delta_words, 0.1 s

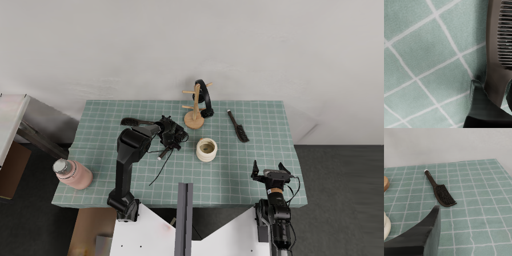R 329 889 295, 6 35 94, 100 3 -8, 100. L -111 1085 456, -4 100 -7, 80 -1 -60, 30. Camera 1099, 1 88 47, 100 -1 0

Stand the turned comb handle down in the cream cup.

R right 0 L left 3 down 2 away 2 ccw 1 close 7
